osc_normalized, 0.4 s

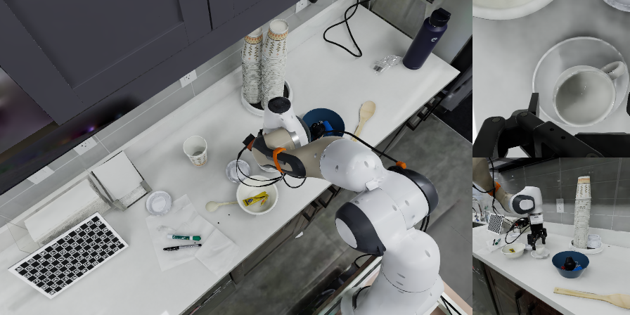R 598 -113 59, 0 1 -100, 100 5 0, 88. Camera 202 323 1241, 36 -25 -90, -63 -77 -5

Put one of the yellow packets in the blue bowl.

[0.003, 0.002, -0.002, 0.000, 0.000, 0.000, -1.00]
